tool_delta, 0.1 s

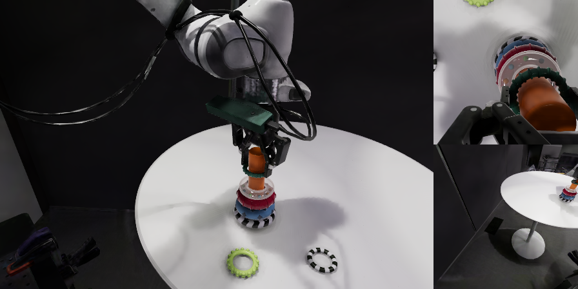R 88 358 534, -2 100 -1, -69 -1 72, 64. Camera 506, 0 49 87, 100 1 0

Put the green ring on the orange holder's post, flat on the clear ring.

R497498511501498500465
